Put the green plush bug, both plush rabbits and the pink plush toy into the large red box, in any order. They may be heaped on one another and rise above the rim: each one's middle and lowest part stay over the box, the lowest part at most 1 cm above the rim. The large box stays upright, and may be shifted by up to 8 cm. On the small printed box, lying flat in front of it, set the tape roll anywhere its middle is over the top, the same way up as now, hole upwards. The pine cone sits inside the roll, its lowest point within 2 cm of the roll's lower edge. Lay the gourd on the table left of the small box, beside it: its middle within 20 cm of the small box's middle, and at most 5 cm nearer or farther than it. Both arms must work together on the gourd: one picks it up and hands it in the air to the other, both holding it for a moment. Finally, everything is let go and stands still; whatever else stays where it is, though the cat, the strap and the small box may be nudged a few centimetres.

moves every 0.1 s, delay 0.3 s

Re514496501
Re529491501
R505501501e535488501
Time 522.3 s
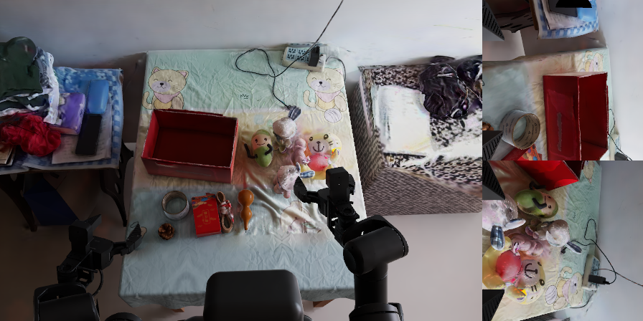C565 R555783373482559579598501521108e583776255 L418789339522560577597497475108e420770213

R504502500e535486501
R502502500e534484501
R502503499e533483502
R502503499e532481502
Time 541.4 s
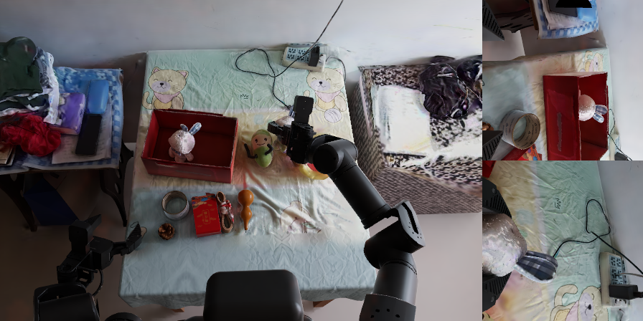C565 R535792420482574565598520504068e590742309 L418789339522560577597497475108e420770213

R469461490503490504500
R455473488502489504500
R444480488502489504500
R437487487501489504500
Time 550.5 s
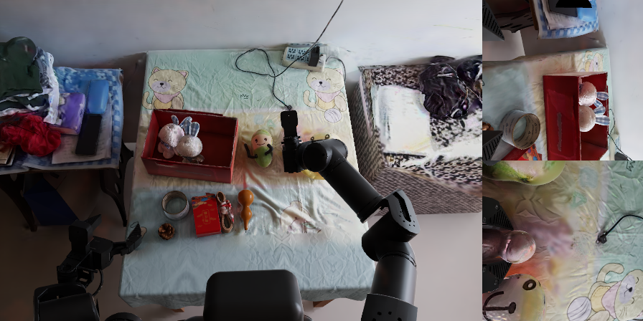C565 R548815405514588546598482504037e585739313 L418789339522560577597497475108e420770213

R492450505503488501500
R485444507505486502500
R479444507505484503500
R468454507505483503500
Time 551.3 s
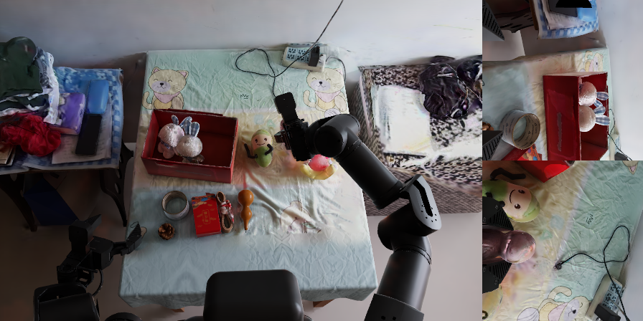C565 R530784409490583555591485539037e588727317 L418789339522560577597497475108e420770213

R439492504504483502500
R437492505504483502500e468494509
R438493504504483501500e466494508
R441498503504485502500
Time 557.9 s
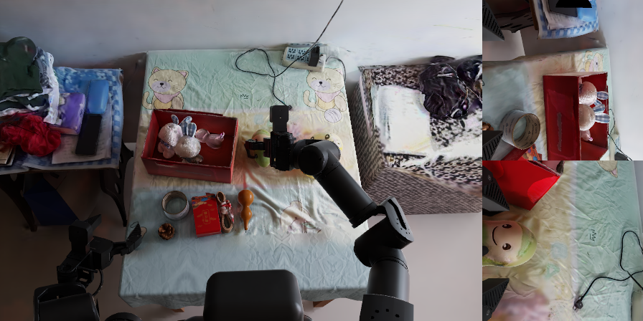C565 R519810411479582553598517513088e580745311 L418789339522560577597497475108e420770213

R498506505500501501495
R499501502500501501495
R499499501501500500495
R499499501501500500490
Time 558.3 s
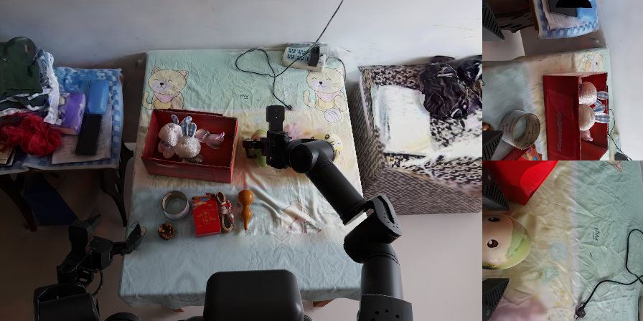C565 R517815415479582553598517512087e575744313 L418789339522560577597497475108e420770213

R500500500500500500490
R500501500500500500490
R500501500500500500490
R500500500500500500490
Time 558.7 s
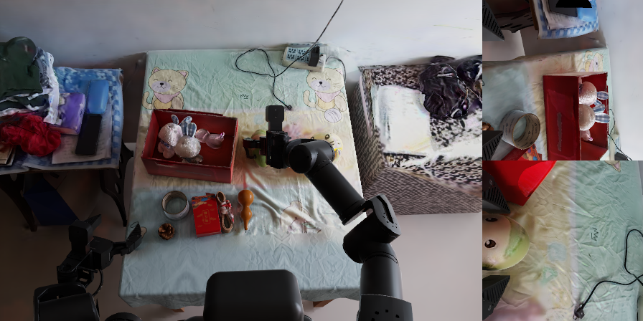C565 R517815415479582554598517512077e575744313 L418789339522560577597497475108e420770213

R500500500500500500490
R500500500500500500490
R500500500500500500490
R500500500500500500490
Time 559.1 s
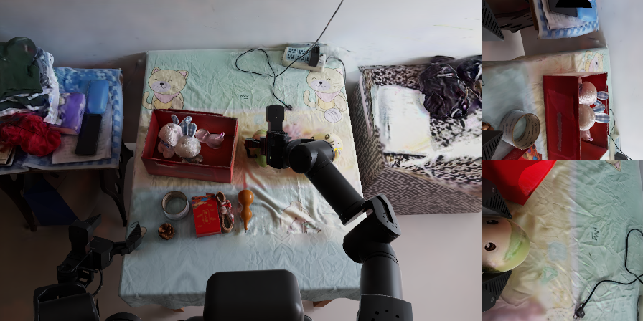C565 R517815415479582554598517512068e575744313 L418789339522560577597497475108e420770213

R500500500500500500495
R498490501501499501495
R497479501501498502495
R496461504502497503505
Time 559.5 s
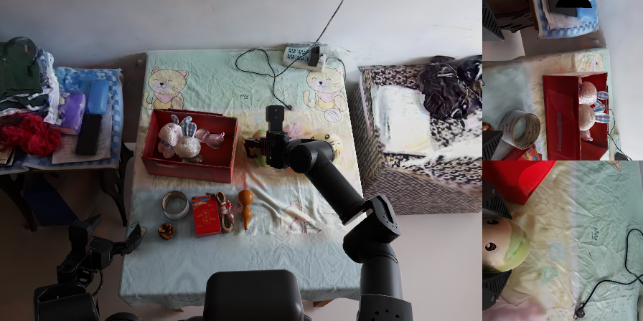C565 R517815415479582554598517512066e576743313 L418789339522560577597497475108e420770213

R495449506504497503500
R491440507505496504500
R489438505505495504500
R482444504505495504500
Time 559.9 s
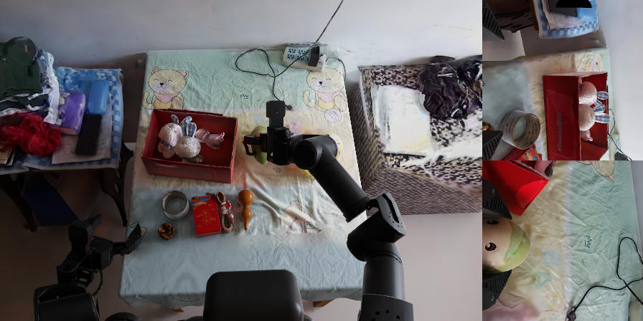C565 R515802415475580555597520516066e578741314 L418789339522560577597497475108e420770213

R474453502505495505500
R460468498505494505500
R451477495505493505500
R441488491505493506500
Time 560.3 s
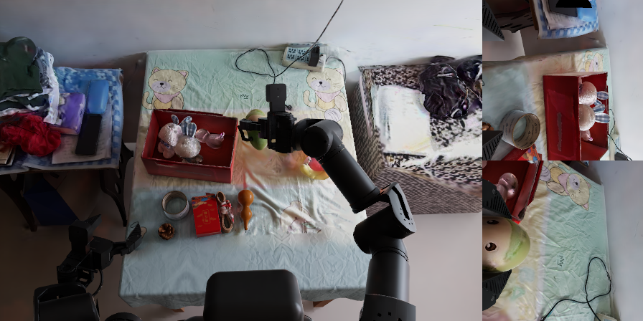C565 R508782416466575557594524524066e579737316 L418789339522560577597497475108e420770213

R438494491505493506500
R435500488505493505500
R436501489505493505500
R436502488504493506500
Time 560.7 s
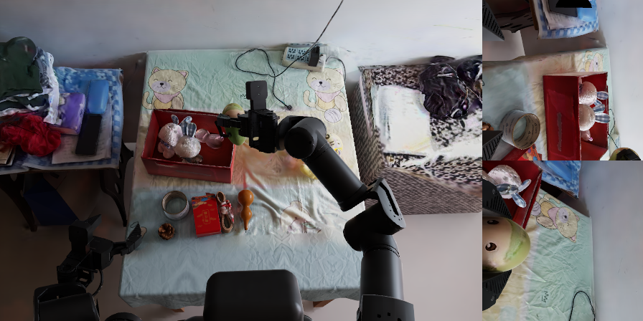C565 R486775414455567559589529535066e571737317 L418789339522560577597497475108e420770213

R438502488504493505500
R442507489504494505500
R446512491504494504500
R462521493502496503500
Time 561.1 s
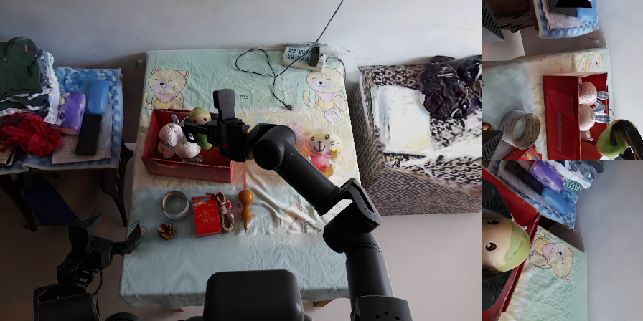C565 R458776410444558559582532546066e558738317 L418789339522560577597497475108e420770213

R475527494501497502500e485496499
R489526498e494495502
R498523500
R503516500
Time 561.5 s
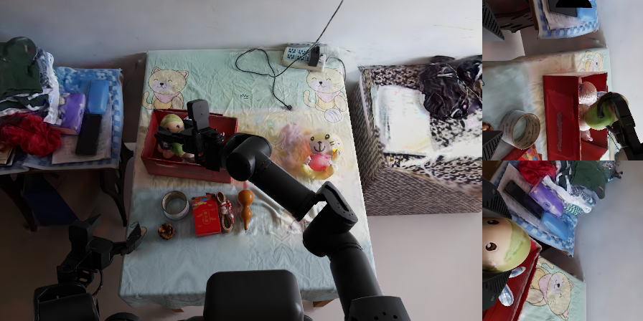C565 R443783408438553557578536552067e549738316 L418789339522560577597497475108e420770213

R505513499
R506512499
R506512499
R506512499
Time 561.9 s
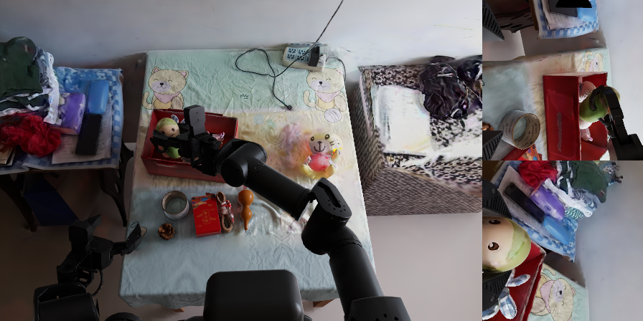C565 R442784408437552558577535553067e548737316 L418789339522560577597497475108e420770213

R506512499
R506512499
R506512499
R504506500499501498517
R501500501499501498517
R507492497500500498513
R514484493502500499505
R528485483500500499500
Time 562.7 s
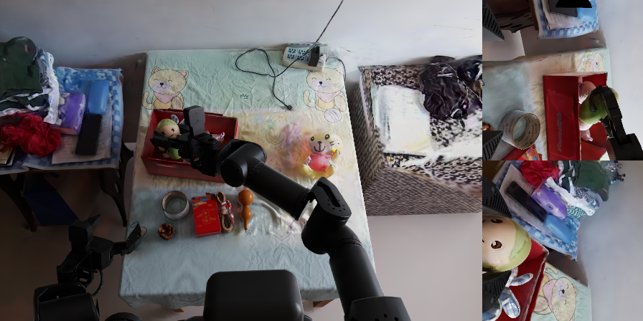C565 R442786407438554557578536551078e550736317 L418789339522560577597497475108e420770213

R536485474498499498500
R547486473498499495500
R551487472497498494500
R555492472496498493500
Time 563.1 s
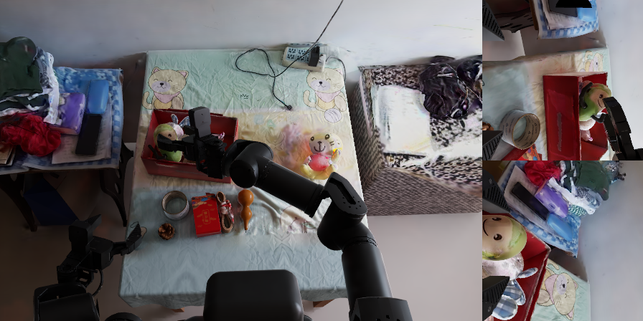C565 R452780401440556557579533551083e562735318 L418789339522560577597497475108e420770213

R557495474497499493500
R557500474497499494500
R557504474497499495500
R557510474498500495495
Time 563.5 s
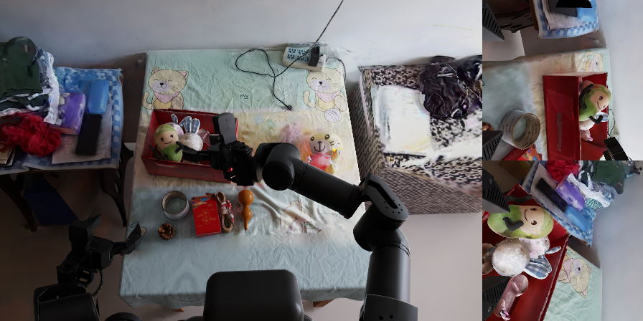C565 R473777389445565552581528551083e583734316 L418789339522560577597497475108e420770213

R556514474498500495495
R555517473497499496490
R555516474498499497490
R549515477498500497490
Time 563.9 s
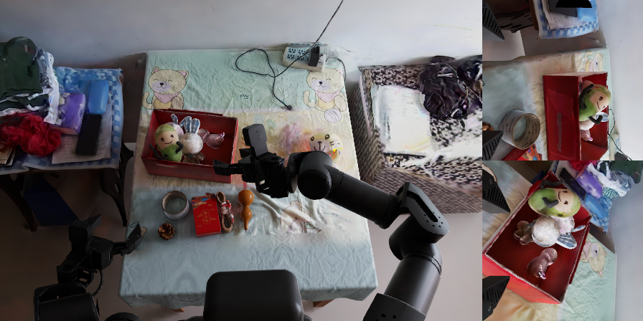C565 R496780379449571550583523551080e602731307 L418789339522560577597497475108e420770213

R543514479498500497490e529496471
R530510485499500498490e520498479
R521507490499500498490
R509503494500500499491
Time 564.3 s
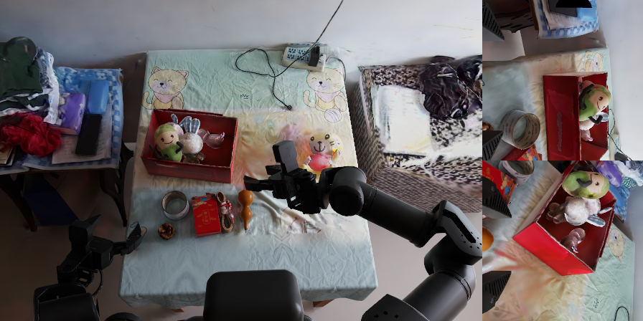C565 R515786369452574547583522551068e616729297 L418789339522560577597497475108e420770213

R503501498500500500494
hold
hold
hold
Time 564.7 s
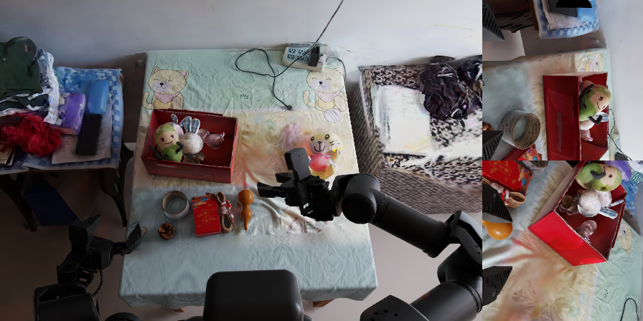C565 R520788366453575547584520551057e620728292 L418789339522560577597497475108e420770213

hold
L505502503499504501500
L510505505498507502500
L517508510496513503500
L522511513495517504500
L526513516494520505494
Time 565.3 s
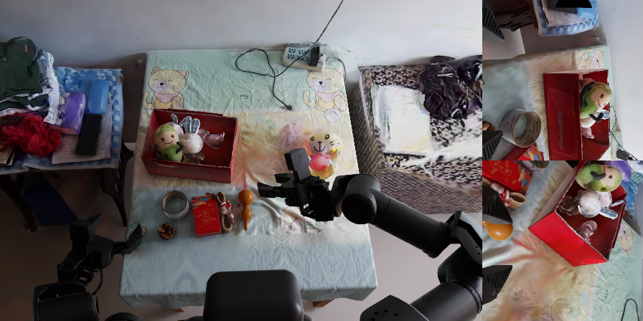C565 R520788366453575546583521551056e620728292 L420790340525561575596498470108e416769215

L530514516494522505494
L530514517494522506493
L529515517493522506495
L526512515494519504500
